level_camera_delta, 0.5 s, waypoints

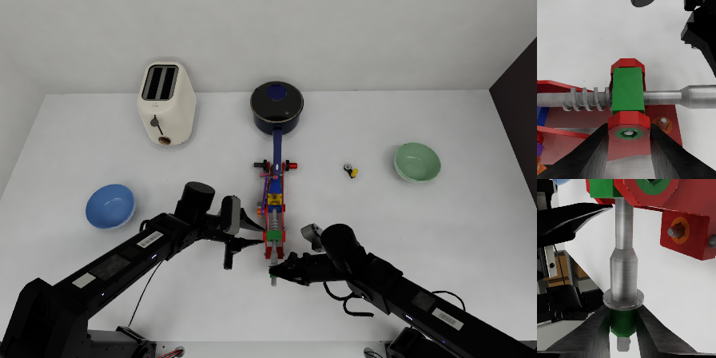R 9 713 115, -87 49 1, 49 87 -2, 18. L -27 714 200, 88 47 -2, -3 0 -100, 26. Camera 805, -1 90 44, 100 1 0

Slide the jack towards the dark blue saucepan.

R501502505499501504482 L500500500500500500474
